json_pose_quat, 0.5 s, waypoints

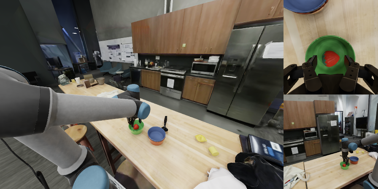R 395 58 71, 0 0 -100, -93 36 0, 58. Camera -36 -260 576, 77 46 -44, 50 -87 -5
{"arm": {"position": [0.395, 0.058, 0.071], "rotation": [0.001, 0.567, -0.824, -0.002], "gripper": 0.058}}

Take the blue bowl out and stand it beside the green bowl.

{"arm": {"position": [0.396, 0.058, 0.093], "rotation": [0.001, 0.567, -0.823, -0.001]}}
